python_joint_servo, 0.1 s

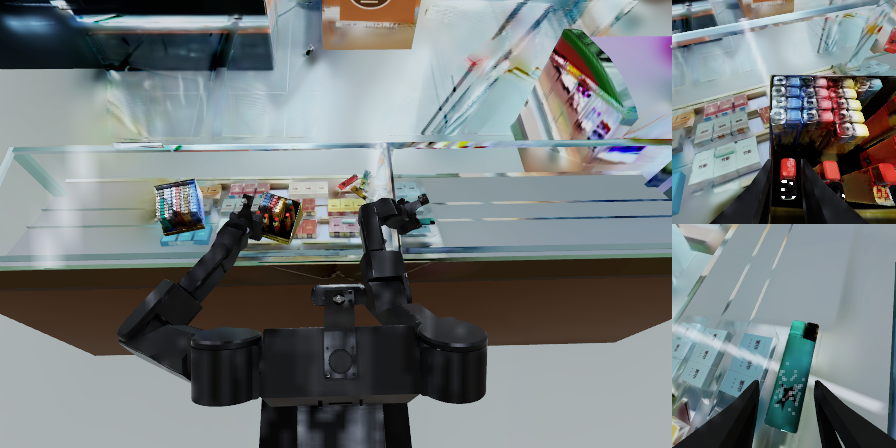R joints -37 -11 0 -53 10 -80 46, 523 -274 13, 20 -68 -70, -96 -29 0, 41. L joints 27 -43 -43 96 49 15 -33, 518 231 72, 77 -28 -57, -34 -94 0, 21. Camera -146 20 1181, 49 -2 -87, -3 -100 1
right.servo_j([-0.647, -0.190, -0.008, -0.922, 0.181, -1.388, 0.804])
right.gripper.move(0.041)
left.servo_j([0.468, -0.750, -0.757, 1.671, 0.857, 0.255, -0.576])
left.gripper.move(0.021)

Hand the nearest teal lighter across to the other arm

right.servo_j([-0.649, -0.186, -0.020, -0.918, 0.160, -1.388, 0.787])
right.gripper.move(0.026)
left.servo_j([0.471, -0.765, -0.748, 1.691, 0.869, 0.258, -0.602])
left.gripper.move(0.022)
